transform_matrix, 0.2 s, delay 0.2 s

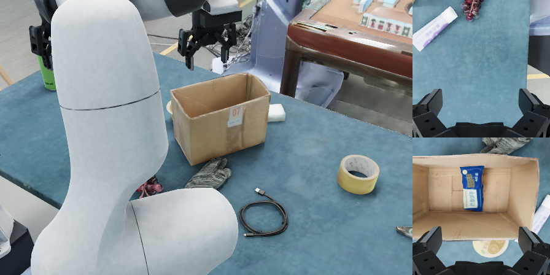R 564 20 236, -4 -2 -100, -86 51 3, 85. L 322 244 293, -4 0 -100, -100 1 4, 85. Camera -240 -511 796, 64 43 -64, 55 -83 0
right matrix: -0.506 -0.861 -0.043 0.564 -0.861 0.507 -0.020 0.020 0.039 0.027 -0.999 0.236; gripper: 0.085
left matrix: -0.010 -0.999 -0.040 0.322 -1.000 0.010 0.004 0.244 -0.004 0.040 -0.999 0.293; gripper: 0.085

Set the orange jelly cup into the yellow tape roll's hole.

right matrix: -0.521 -0.852 -0.050 0.569 -0.849 0.523 -0.075 0.018 0.090 0.003 -0.996 0.233
